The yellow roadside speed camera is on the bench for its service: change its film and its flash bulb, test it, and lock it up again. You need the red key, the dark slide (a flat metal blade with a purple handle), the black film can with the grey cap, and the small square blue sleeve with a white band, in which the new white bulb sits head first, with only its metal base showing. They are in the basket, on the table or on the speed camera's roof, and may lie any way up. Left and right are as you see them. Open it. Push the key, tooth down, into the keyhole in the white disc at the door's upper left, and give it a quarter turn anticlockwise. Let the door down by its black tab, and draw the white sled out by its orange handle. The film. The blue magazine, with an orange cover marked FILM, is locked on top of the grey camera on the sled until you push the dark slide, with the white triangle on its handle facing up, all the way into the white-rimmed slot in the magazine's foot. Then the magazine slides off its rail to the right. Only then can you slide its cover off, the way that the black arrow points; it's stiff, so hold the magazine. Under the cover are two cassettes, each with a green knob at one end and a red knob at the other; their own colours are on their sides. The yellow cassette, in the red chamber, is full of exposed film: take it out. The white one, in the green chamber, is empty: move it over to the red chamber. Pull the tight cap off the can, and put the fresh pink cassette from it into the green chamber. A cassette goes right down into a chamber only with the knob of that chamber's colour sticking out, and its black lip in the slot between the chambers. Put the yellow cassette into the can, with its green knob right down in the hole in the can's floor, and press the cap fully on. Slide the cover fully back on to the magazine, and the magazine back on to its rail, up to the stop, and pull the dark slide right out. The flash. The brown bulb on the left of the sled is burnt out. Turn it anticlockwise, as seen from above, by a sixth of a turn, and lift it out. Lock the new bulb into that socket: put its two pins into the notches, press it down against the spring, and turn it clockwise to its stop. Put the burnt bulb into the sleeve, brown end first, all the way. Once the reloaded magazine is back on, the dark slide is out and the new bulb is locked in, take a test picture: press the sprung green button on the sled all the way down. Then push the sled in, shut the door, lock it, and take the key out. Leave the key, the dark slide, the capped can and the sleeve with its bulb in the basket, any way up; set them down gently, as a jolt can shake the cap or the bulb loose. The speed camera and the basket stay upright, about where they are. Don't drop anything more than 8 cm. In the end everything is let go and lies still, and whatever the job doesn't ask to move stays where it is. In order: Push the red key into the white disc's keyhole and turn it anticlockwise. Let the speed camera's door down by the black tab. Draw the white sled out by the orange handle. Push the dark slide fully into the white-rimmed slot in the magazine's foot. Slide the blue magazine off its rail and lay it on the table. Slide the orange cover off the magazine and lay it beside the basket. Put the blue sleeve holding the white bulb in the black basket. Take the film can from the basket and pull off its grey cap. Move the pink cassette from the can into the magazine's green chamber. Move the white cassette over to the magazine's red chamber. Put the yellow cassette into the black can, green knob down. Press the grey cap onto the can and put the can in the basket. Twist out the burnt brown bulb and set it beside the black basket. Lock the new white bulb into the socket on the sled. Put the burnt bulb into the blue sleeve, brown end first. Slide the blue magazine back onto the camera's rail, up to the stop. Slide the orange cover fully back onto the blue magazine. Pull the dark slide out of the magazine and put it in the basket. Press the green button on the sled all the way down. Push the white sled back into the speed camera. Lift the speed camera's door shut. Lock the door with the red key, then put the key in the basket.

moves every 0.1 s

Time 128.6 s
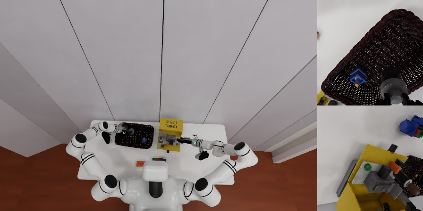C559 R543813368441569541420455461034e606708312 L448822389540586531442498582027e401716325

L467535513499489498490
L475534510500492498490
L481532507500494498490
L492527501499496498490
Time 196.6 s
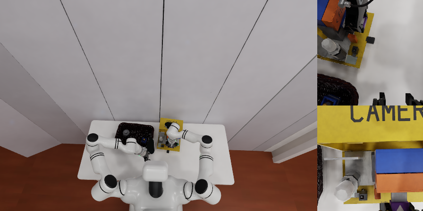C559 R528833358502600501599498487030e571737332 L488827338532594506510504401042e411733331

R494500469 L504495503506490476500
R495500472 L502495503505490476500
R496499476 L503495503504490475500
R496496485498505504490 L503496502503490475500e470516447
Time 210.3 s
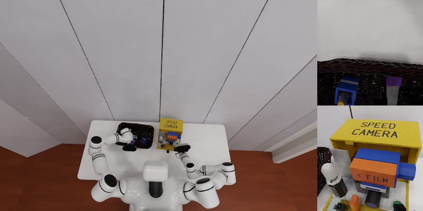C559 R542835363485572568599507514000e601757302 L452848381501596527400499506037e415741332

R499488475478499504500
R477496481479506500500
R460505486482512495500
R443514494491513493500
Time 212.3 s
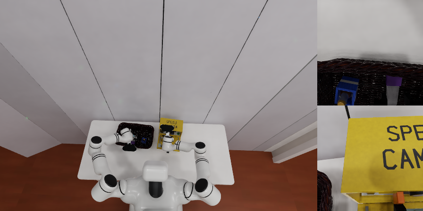C559 R523841385506588548599500486000e564751328 L452848381501596527400499506037e415741332

R502495507
R502495507
R502495507
R502495507
R502495507
R503495509
R503496510
R503496512
R503496511
R502496510
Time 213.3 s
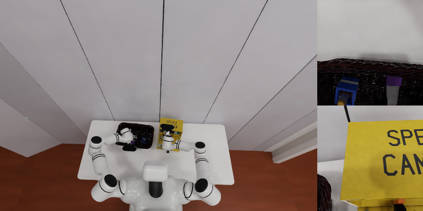C559 R523841387506588548599500486000e564751328 L452848381501596527400499506037e415741332

R500500500500500500500
hold
hold
hold
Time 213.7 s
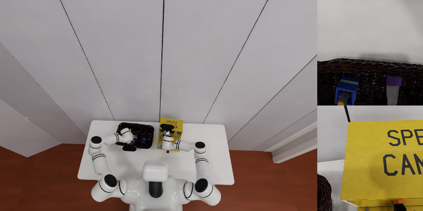C559 R523841387506588548599500486000e564751328 L452848381501596527400499506037e415741332

hold
R503494483501499500500 L503497500501499497500
R505488466501498501500 L505494501503498494500
R520487453503493502500 L509486502507495488492
R534485453507490503500 L513479502510493483492
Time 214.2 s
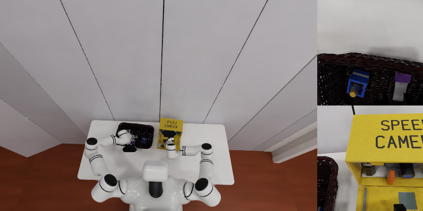C559 R523836375501585552600504493000e574752326 L456845381510594531401510502034e410740329

R537493455509488503500 L514474502511493479494
R529497459511487504500 L514472502511493477500
R517507460514484505500 L515472501510493476500
R509513464517482506500 L516473499509493475500
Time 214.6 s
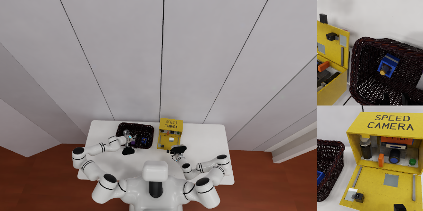C559 R533835357481571568598509519000e597756307 L466831382540578548412548496029e394742315

R504518464517482506500 L517473499507494474500
R504519467518482504500 L518474499506495474500
R492527477518484503500 L519473500506495473500
R481533489517486502500 L520475499506496472500
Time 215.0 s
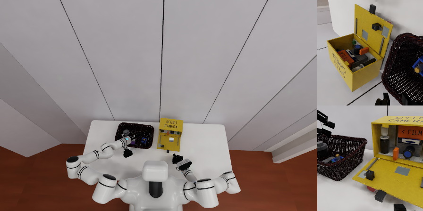C559 R533844347460549577590505544000e601764289 L475819382563553557438578496029e390747304

R468532503514488503500e459536499 L523481496505497472500
R464531514512491503500e449535505 L526484495505497471500
R474515522508495502500 L529490491504498471500
R485503519502497501500 L531493489503500472500
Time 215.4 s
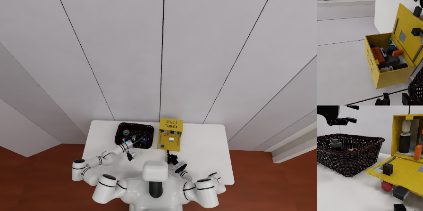C559 R523854353450538578584500554000e588774290 L484814380576522562474597497029e394756303

R498496513 L528494489503501477500
R501492506 L525495490503501481500
R501481501 L517497493501501487500
R501469503 L513498494501501492500
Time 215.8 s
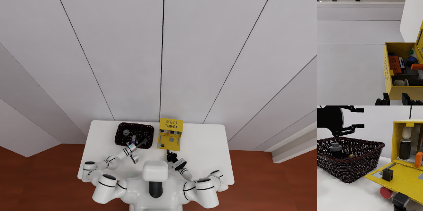C559 R522848355450538578584500554000e591771293 L491813377579502561497600499029e404767303

R502464507 L506498497501501496500
R504463510 L504500498
R504463515
R505464518
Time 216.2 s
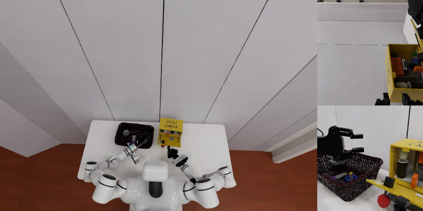C559 R523833359450538578584501554000e600762296 L492812376579500561500600500029e405769304

R505467524
R505470528
R505473532
R505476534
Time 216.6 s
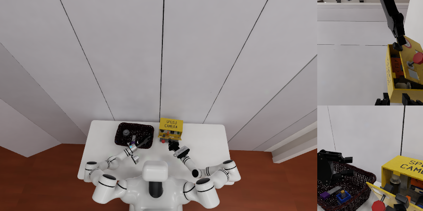C559 R524821370450538578584501554000e604752303 L492812376579500561500600500029e405769304

R505482533
R505486530
R504492523
R503495518e495491512
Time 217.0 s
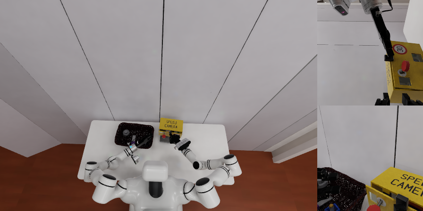C559 R526816380450538578584501554000e604746308 L492812376580500561500600500029e406769304

R502499510e496495508
R502499505
R502500502
hold
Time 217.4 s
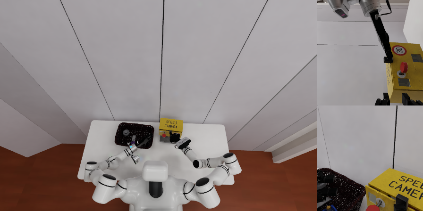C559 R526815382450538578584500554000e603745310 L492812376580500561500600500029e406769304

hold
R501500503
R501500504
R501500504
R501500504
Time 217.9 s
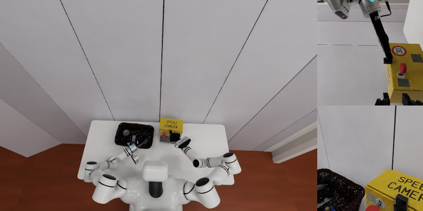C559 R526815383450538578584501554000e603744310 L492812376580500561500600500029e406769304

R501500504
R501500504
R501500503
R501499502
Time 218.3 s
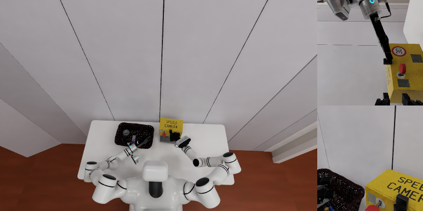C559 R526815383450538578584501554000e603744311 L492812376580500561500600500029e406769304

R501499502
R501499502
R501499502
R501499502
R501499502
R501499502
R503499489501501500500 L508504500
R504498476 L516508501
R522502478 L535515504
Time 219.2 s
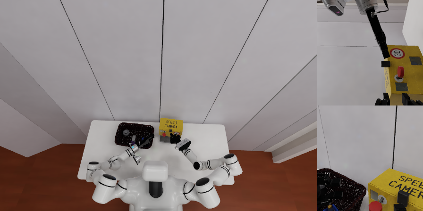C559 R528814378450537578584501554000e605744308 L497815376579501561499600500029e410771304

R540502489 L549521506
R540503497 L549515507
R527504496 L539508509
R512502497 L527502512
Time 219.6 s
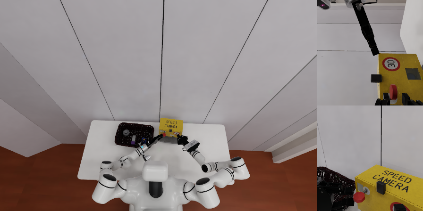C559 R541814377450537579585500553000e610740303 L513822379580501561499600500029e425777307

R504503497 L522499512
R499502497 L511498508
R499503497 L504498502
R499503497 L500500501500499500472
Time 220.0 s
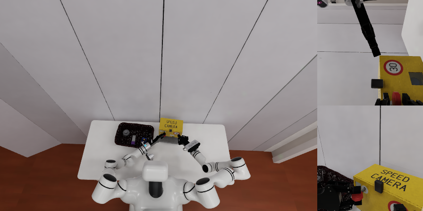C559 R541814377451537579585500553000e611739303 L517821381580500560500600500023e430778309

R499503497 L500500501500499500472
R499502498 L499500501500499499484
R499501498 L499501500500500500492
L499501500500500500492
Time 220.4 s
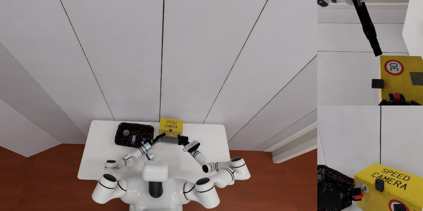C559 R541815376451537578585500553000e611740303 L517821382579500561500600500009e431778308

L499501500500500500492
hold
hold
hold
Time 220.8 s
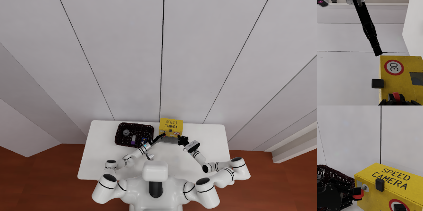C559 R541815376450537578585500553000e611740303 L517821382580500561500600500009e431778308

hold
L499501501500500509492
L499502502501499517492
L498502501501500520492
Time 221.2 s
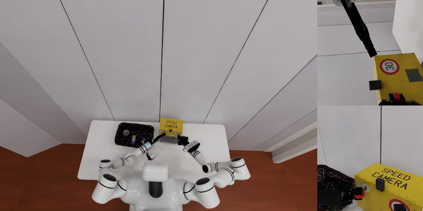C559 R541815376450537578585500553000e611740303 L518822382578511561484599503010e423776307

L498502501501500519492
L498502501500500519492
L498502501500499519492
L498501501500499518492
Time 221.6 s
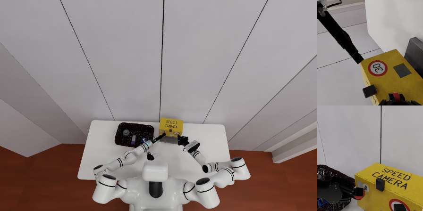C559 R541815376450537578585500553000e611740303 L517822382573529562458590507010e417778301

L498501500500499517492
L499501500501499518492
L499501500501499519492
L499501500502499519492e524504500
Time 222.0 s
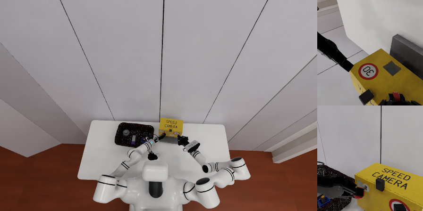C559 R541815376450537578585500553000e611740303 L517823382561548563433574509010e433786288

L499501500502499519492e516500510
L498501502503500522492
L498500501502500521492
L498500501502500520492
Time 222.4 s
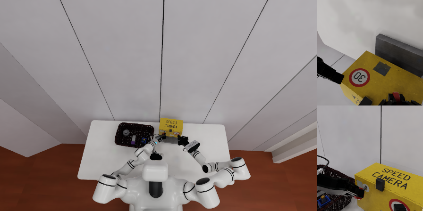C559 R541815376450537578585500553000e611740303 L516823382545561566415552511010e440785294

L498500501502500521492e508489536
L498500501502500521492e511485539
L498500501503501522492
L498499501502501521492
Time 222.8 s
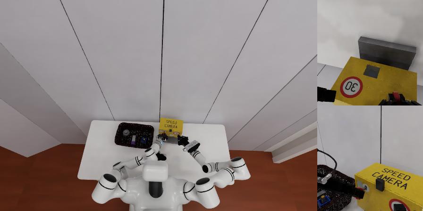C559 R541815376450537578585500553000e611740303 L516823382526568568404524512010e446780307

L499499501502500520492e522476535
L499499500502500516492
L499499500501501514492
L500499500500500510492e515482517
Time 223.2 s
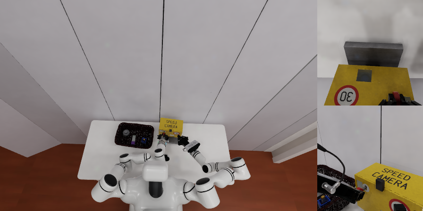C559 R541815376450537578585500553000e611740303 L515824382510571570401502513010e454772317

L500499500501500508492
L500499500501501507492
L500499500500500507492
L500499500500500507492e513483511
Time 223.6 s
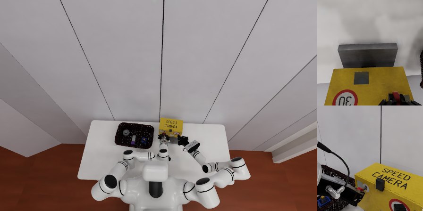C559 R541815376450537578585500553000e611740303 L515823382503570571401491513010e459767320

L500499500501500507492
L500499500500500504492
hold
hold
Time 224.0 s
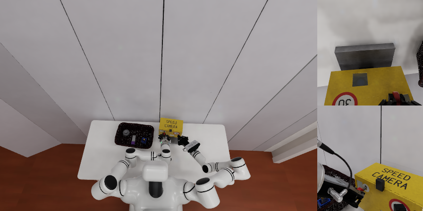C559 R541815376450537578585500553000e611740303 L515823382500570571402487513010e462764322

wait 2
L500500500500500497492
L500500500500500493492
L501500500499500490492
L501500501499500490492e479494511
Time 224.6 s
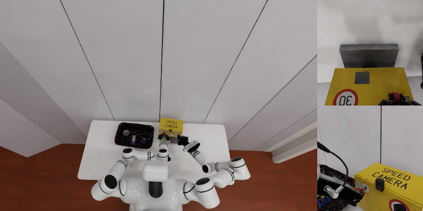C559 R541815376450537578585500553000e611740303 L515823382506571570401497512010e458765323

L500500500500500494492e487489513
L500499499
L500500496
L500500494
